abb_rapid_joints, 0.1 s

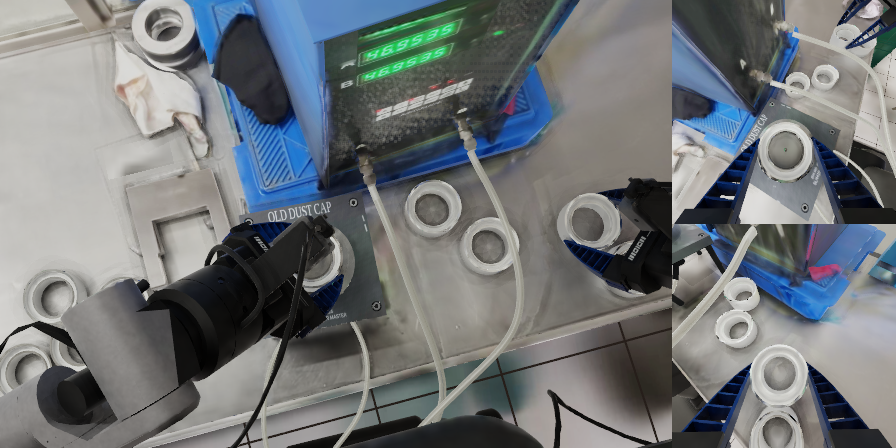R joints 33 -50 -25 -116 89 -59 34, 264 -359 61, 50 44 -75, 64 -76 -1, 68. L joints -34 44 -39 -138 -133 -76 -101, 296 -17 135, 28 -60 -75, -90 -43 1, 70. Camera 179 -15 970, 17 -4 -98, -25 -97 0
T_ROB_R: MoveAbsJ [33.0,-49.8,-24.7,-116.4,89.3,-58.7,33.5], vmax, fine, tool0;
T_ROB_R: g_MoveTo 67.9;
T_ROB_L: MoveAbsJ [-34.2,43.8,-39.5,-138.0,-132.8,-75.6,-100.8], vmax, fine, tool0;
T_ROB_L: g_MoveTo 69.7;

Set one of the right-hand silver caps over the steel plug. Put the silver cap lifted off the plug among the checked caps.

T_ROB_R: MoveAbsJ [34.8,-55.8,-34.6,-119.8,80.6,-65.9,34.1], vmax, fine, tool0;
T_ROB_R: g_MoveTo 56.4;
T_ROB_L: MoveAbsJ [-38.3,45.6,-39.0,-139.6,-130.0,-76.2,-103.5], vmax, fine, tool0;
T_ROB_L: g_MoveTo 55.7;
